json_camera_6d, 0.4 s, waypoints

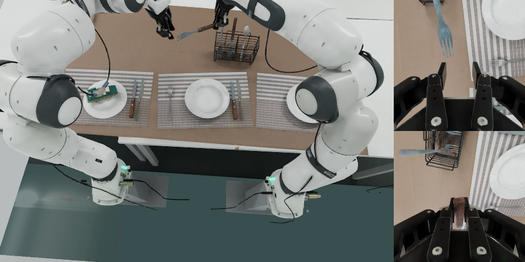R 78 -435 966, -25 33 91, 9 94 -31, 16. L -105 -402 962, 30 31 90, -9 95 -30, 40. Camera 1022, 1 -35 -94
{"right": {"position": [0.078, -0.435, 0.966], "rotation": [0.964, -0.006, 0.266, 0.093, 0.945, -0.314], "gripper": 0.016}, "left": {"position": [-0.105, -0.402, 0.962], "rotation": [0.950, -0.010, -0.313, -0.089, 0.950, -0.301], "gripper": 0.040}}

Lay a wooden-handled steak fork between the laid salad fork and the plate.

{"right": {"position": [0.062, -0.420, 0.960], "rotation": [0.953, 0.084, 0.290, 0.022, 0.940, -0.341], "gripper": 0.000}, "left": {"position": [-0.105, -0.417, 0.955], "rotation": [0.952, -0.108, -0.287, 0.003, 0.939, -0.344], "gripper": 0.040}}
